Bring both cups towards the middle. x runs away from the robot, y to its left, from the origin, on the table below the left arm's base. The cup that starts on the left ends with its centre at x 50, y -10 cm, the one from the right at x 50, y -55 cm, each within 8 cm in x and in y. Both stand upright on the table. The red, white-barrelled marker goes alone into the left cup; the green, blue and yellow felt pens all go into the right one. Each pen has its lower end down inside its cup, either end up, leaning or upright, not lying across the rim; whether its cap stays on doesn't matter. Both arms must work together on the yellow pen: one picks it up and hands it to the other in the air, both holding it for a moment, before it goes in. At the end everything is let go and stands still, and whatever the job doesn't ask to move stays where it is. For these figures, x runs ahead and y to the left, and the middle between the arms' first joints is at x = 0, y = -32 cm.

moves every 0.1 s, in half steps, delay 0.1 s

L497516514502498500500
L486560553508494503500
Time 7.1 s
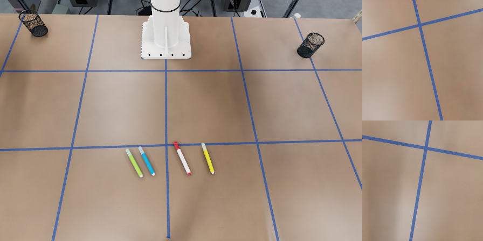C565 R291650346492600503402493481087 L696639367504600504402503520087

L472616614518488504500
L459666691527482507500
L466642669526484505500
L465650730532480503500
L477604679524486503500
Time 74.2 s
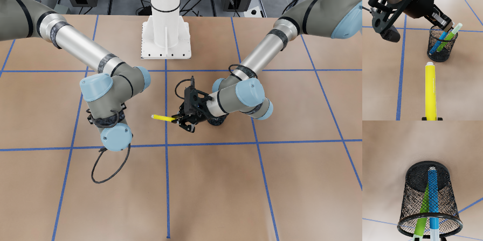C565 R434675341462566565413500450030 L501670325433574507503493600014

R503484492491492489515 L487488507493520505490
R501486492489492487515 L489488505496518504490
R501490492489490487505 L490488503496516504490
R501490494489492487500 L492490503496514504490
R498492496491492489500 L492490501496512504490
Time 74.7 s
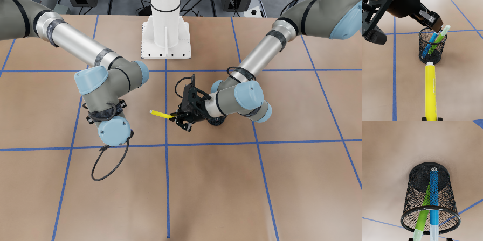C565 R435672340464571560416503446045 L499669327432573513514496599014

R498494496493494491500 L492490501496510504490
R498494496493494493500 L494492501498510502490
R498494496495494493500 L494492501498510502490
R498494496495494493500 L494492499498508502490
R498494496495494493500 L494492499498508502490
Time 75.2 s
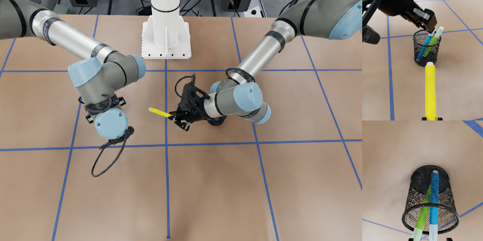C565 R435670339465575556418504443045 L498668328432572516519497598014

R498496496495494491500 L494492499498508502490
R498496496493494491500 L494492499498508504490
R498496498493494491500 L494492499498508504490
R498496498493496493500 L494492499496508504490
R498494498495496493500 L494492499496508502490
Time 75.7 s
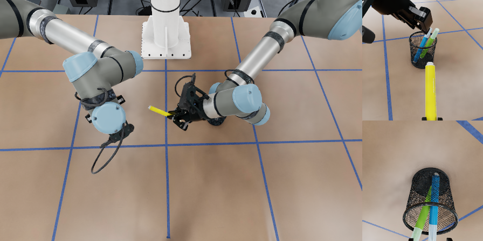C565 R435670339467578553420506441045 L497668328432571518523498597014

R498494496495496493500 L494492499496508502490
R498496496495496493500 L494492499498508502490
R498498498496496496500 L496494498498506502490
L498494498
L498494496
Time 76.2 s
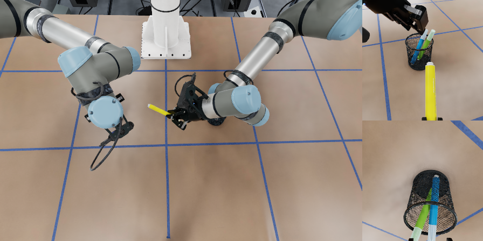C565 R436669338468581550421507439045 L496667329432571519527499596014

R496502500 L500494496
R496502500 L500496496
R496502502 L500496496
L500496496
L500496496
L500496496
L500496496
L498496496
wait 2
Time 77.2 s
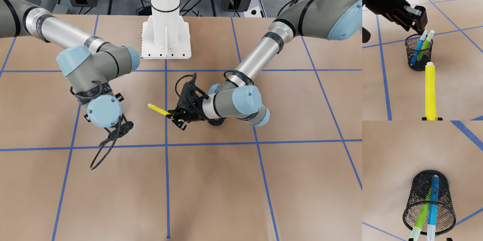C565 R435669338468581549422507438045 L496666328432571519528500596014

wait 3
R502502498498498498500
R509508493495494493500
R520516484488486485500
R535524476480478476500
R552528469472470465500
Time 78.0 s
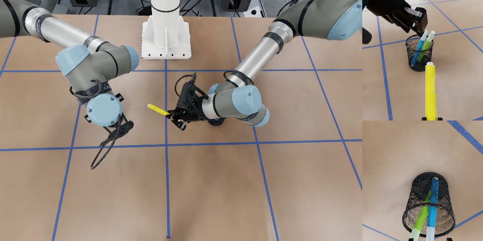C565 R436670337469583547423508436045 L496666328432571519528500596014

R568528467465462456500
R586520467457456447500
R602504471454454441500
R615486478451452436500
R622464487449452432500
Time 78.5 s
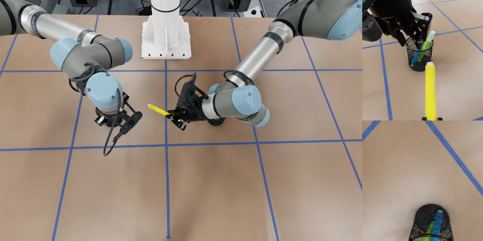C565 R448673332486596522442510419045 L496666328432571519528500596014

R625444499451454432500
R622428511453458433500
R612416520457462437500
R598414527462468444500
R580420527469474452500
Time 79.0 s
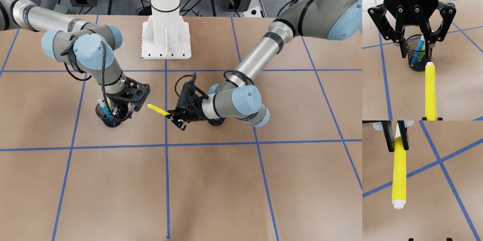C565 R464666332514599500463505407045 L496666328432571519528500596014

R558436524478482463500
R536456516486488476500
R521474510492492485500
R511486505497496494500
R508492503
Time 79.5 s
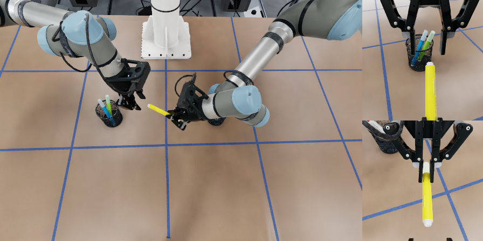C565 R472657334532594491472500404045 L496666328432571519528500596014

R504496502
R504498502
R504498502
R504498502
R504498502
R504498502
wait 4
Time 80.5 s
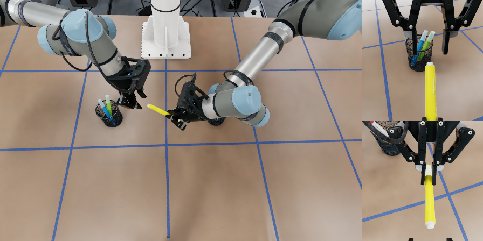C565 R473656335533594491473500404045 L496666328432571519528500596014

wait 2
R507504495
R515508494
R521512492
R523514490
R523514492
R523512492
R519510494
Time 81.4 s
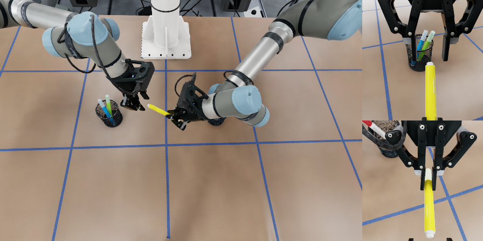C565 R476658334533594491473500404045 L496666328432571519528500596014

R517510494
R517510494
R515510496
R515508496
R513508495
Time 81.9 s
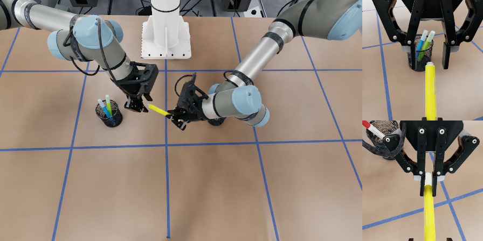C565 R478659333533594491473500404045 L496666328432571519528500596014

R513508495
R510506497
R510506497
R508506497
R508506497
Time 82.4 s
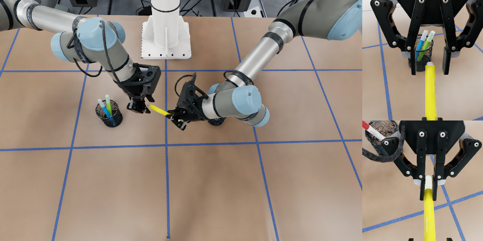C565 R480660333533594491473500404045 L496666328432571519528500596014

R508506497
R508506497
R508506497
R506504499
R506504499
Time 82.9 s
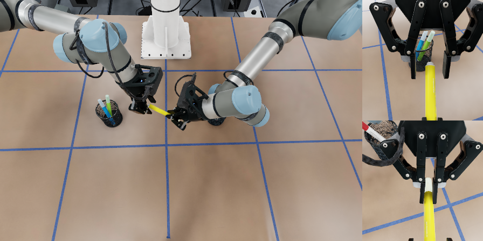C565 R481660332533594491473500404045 L496666328432571519528500596014

R506504499
R506506497
R506506497
R506504499500500500460
R504504498500500500460
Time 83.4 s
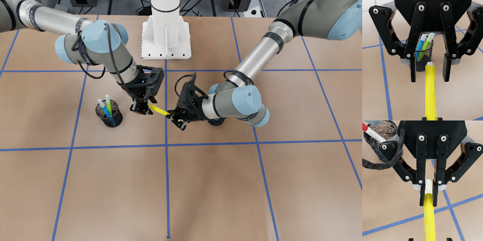C565 R482661332533594491473500404045 L496666328432571519528500596014

R502502498500500500460
R502502500
R500502500500500500467
R500502500500500500482
R500502500500500500486
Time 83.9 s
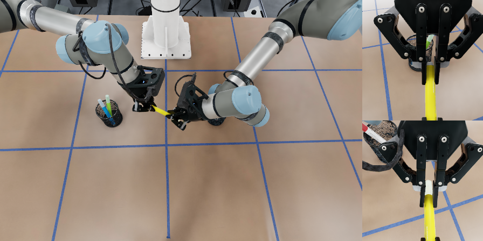C565 R483661332533594491473500404014 L496666328432571519528500596014

R500502500500500500486
R500502500500500500486
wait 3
L500500500500500500529
L500500500500500500529
L500498500500500500529
L500498500500500500529
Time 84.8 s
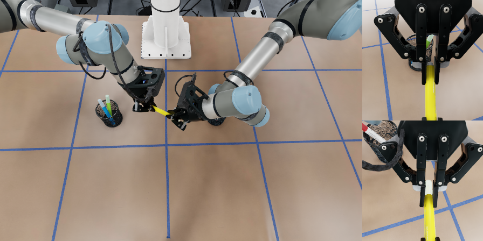C565 R483661332533594491473500404014 L496666328432571519528500596018

L506490499500500500521
L514480498500500500507
L521472494
L527466491
L529462489500500500540
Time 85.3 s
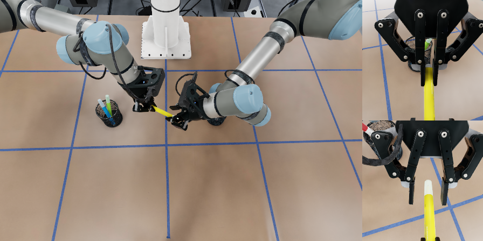C565 R483661332533594491473500404014 L497664328432571520528500596043

L529460489500500500540
L531460489500500500540
L531458489500498498540
L531458489500498498531
L531458489500498498517
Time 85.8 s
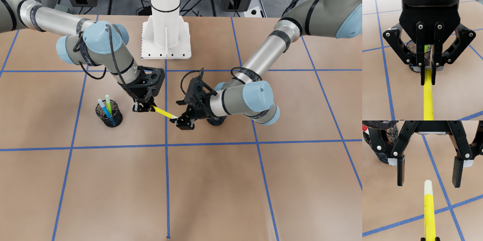C565 R483661332533594491473500404014 L501659327432571520528500596077

L531458489
L529460489
L523470490
L517480494
L511488495
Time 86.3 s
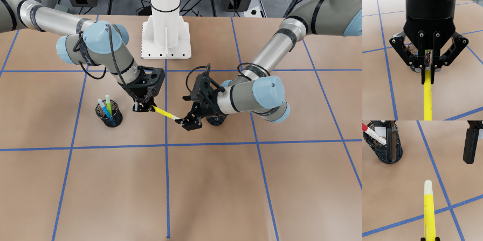C565 R483661332533594491473500404014 L505653326432571520527500596087

L506494497
L504498496
L504498496
L504500496
L502500498
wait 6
R498500500
R490502497499500506490
R479506494498500514490
R461508492497498524490
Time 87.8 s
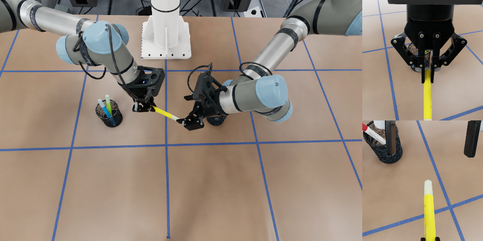C565 R482662332532594491473500404014 L506652326432571519527500596087

R445508490496498534490
R428506492497494542490
R410504494499494550490
R393498501502490559490
R379490507505488563490
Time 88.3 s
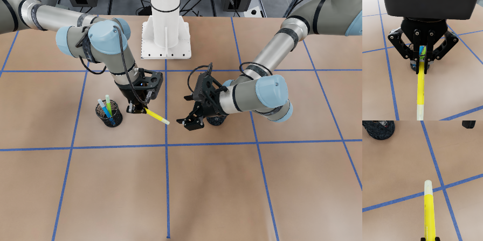C565 R473663331514598490475494403014 L506652326432571519527500596087

R368480516507486567490
R358468525511486568490
R356456531513484568490
R357448539517484566490
R365440542519484562490
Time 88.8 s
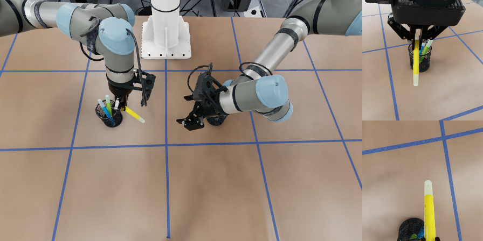C565 R453660333481598494484491402014 L506652326432571519527500596087

R375438543520486556490
R391440540519488548490
R412446535516490540490
R437458527513492530490
R460470518508494519490
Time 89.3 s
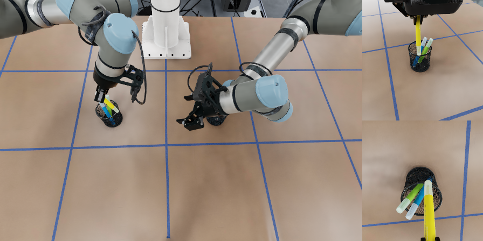C565 R433651339453588501493498400014 L506652326432571519527500596087

R479482512505496511490
R491490507502498504490
R498496504
hold
hold
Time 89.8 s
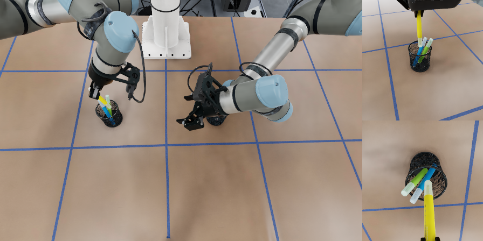C565 R430649340449586502494499400014 L506652326432571519527500596087

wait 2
R498512502501498506490
R496522504501498512490
R492534503500500516490
R496540502500500514490
R502544502501500510490
R506546501501500506490
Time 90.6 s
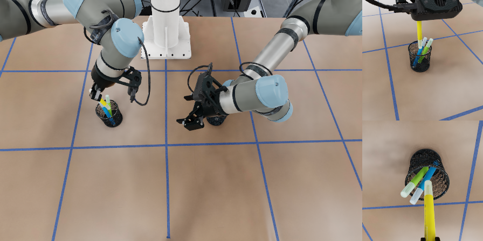C565 R430653341444583502495499400014 L506652326432571519527500596087

R510548499
R510548499
R510548499
R508544499
R506546499
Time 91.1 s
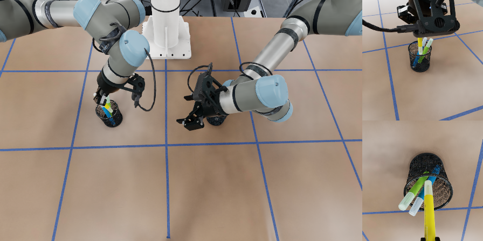C565 R431660341443582502495499400014 L506652326432571519527500596087

R506546499
R506548499
R508548501
R508550501
R508550501
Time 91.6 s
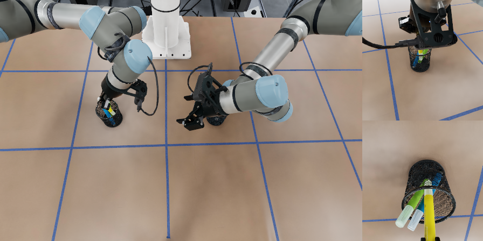C565 R432667341443582502495499400014 L506652326432571519527500596087

R506546499
R506538499
R504530498
R502520500500500500516
R502512500500500500516
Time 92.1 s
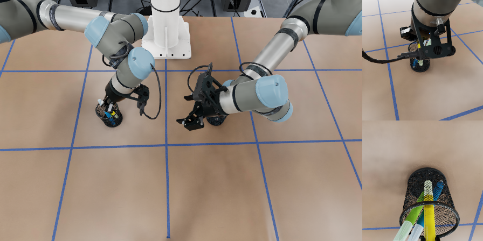C565 R433673341443582502495499400014 L506652326432571519527500596087

R500508500500500500516
R500504500500500500516
R500504500500500500512
hold
R502490500
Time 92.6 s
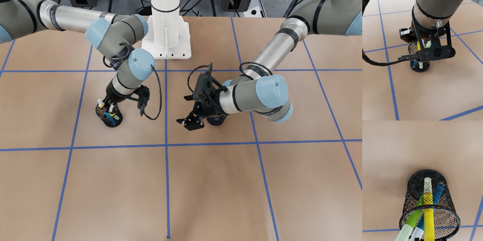C565 R433674341443582502495499400030 L506652326432571519527500596087

R506480499
R510468499
R514458498
R517454496500500500540
R517452496500500500540
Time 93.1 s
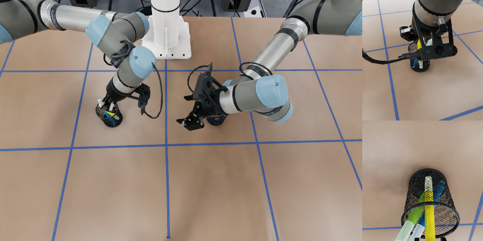C565 R434670341443582502495500400030 L506652326432571519527500596087

R519450496500500500540
R518450498500500500540
R518450498500500500540
R518450498500500500532
R519450496500500500518
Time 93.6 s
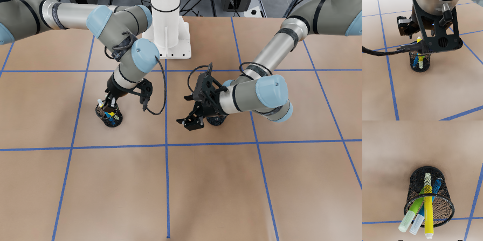C565 R437664341443582502495500400070 L506652326432571519527500596087

R519450496500500500519
R519450496500500500510
R516450498
R516450498
R516450498
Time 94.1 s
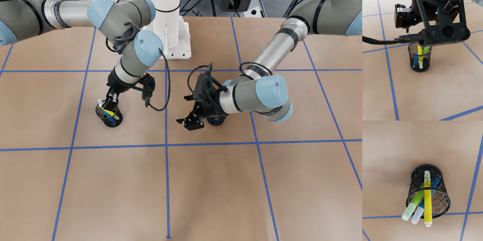C565 R439656341442582502495500400088 L506652326432571519527500596087

R514460498
R510472497
R506482497
R504490498
R502494498
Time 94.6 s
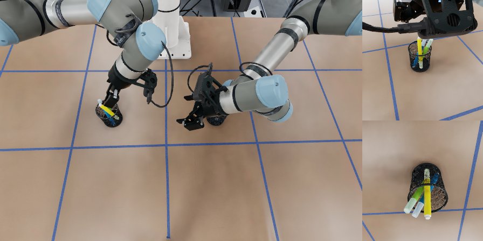C565 R441652341442582502495500400088 L506652326432571519527500596087

R502496498
hold
hold
hold
hold
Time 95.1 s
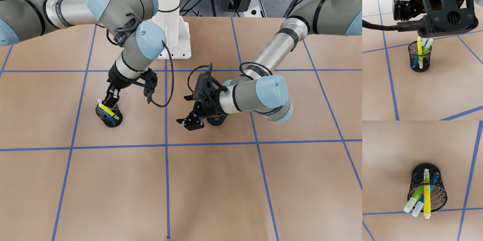C565 R441652340442582502495500400088 L506652326432571519527500596087

hold
hold
hold
hold
hold
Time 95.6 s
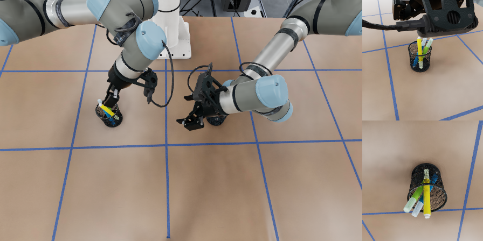C565 R441652340443582502495500400088 L506652326432571519527500596087

hold
hold
hold
hold
hold
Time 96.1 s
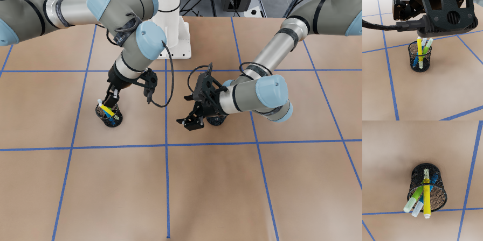C565 R441652340443582502495500400088 L506652326432571519527500596087

done
